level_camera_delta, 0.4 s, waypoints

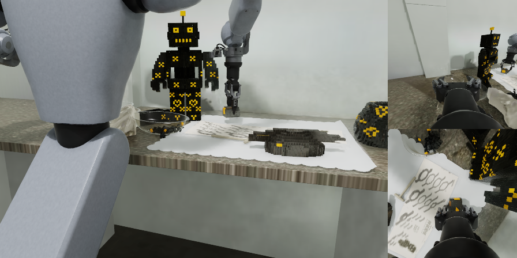R 151 215 1185, 0 100 0, -17 0 99, 56. L -464 49 1199, 50 29 81, 85 1 -53, 90. Camera 270, 0 24 97, 100 0 0

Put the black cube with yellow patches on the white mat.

R511521519500501500484
